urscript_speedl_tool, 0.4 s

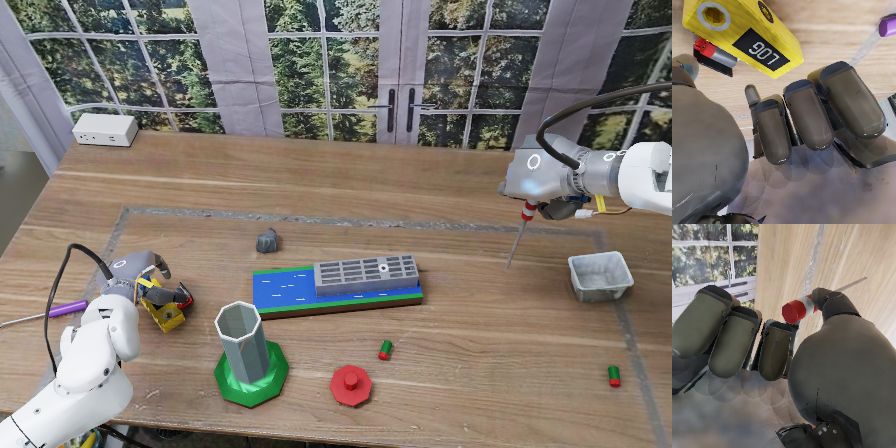R 302 593 544, 38 81 45, 67 9 -74, 12, tips -52 -152 228, -54 -177 230, -27 -144 133, -6 -146 124, 10 -148 125. L -306 831 542, 19 97 17, -67 -1 75, 50, tips -68 135 225, -68 198 225, -29 150 123, -9 152 120, 9 156 115. Camera 878, 0 76 65, 100 0 0

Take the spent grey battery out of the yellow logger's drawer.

speedl(in_tool([0.000, 0.000, 0.000, 0.00, 0.00, 0.00]), a=5) # right
rq_move(255) # right
set_thumb([0.000, 0.000, 0.000]) # right
set_index([0.000, 0.000, 0.000]) # right
set_middle([0.000, 0.000, 0.000]) # right
set_ring([0.000, 0.000, 0.000]) # right
set_little([0.000, 0.000, 0.000]) # right
speedl(in_tool([-0.001, -0.001, 0.054, 0.02, -0.01, 0.00]), a=5) # left
rq_move(241) # left
set_thumb([0.013, 0.023, -0.004]) # left
set_index([0.014, -0.028, -0.003]) # left
set_middle([0.000, 0.000, 0.000]) # left
set_ring([0.000, 0.000, 0.000]) # left
set_little([0.000, 0.000, 0.000]) # left
